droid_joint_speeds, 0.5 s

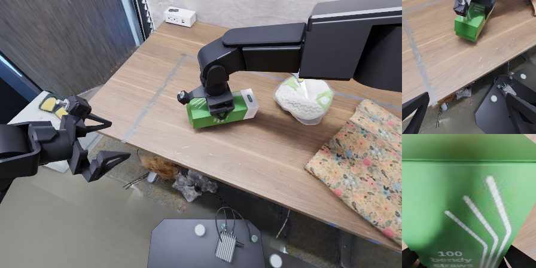R joints -75 11 102 -71 -66 37 77, 559 -28 72, 3 -18 -98, 98 21 -1, 69. L joints -12 -43 6 122 55 -33 -59, 405 222 154, 46 -61 -65, -80 -60 0, 99. Torso joints 20. Base. Camera 215 26 510, 50 0 -87, 0 -100 0

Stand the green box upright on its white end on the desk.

[-0.17, 0.02, 0.09, -0.09, -0.13, -0.05, -0.04, 0.72, 0.00, 0.00, 0.00, 0.00, 0.00, 0.00, 0.00, 0.01, 0.000, 0.000, 0.000, 0.000]
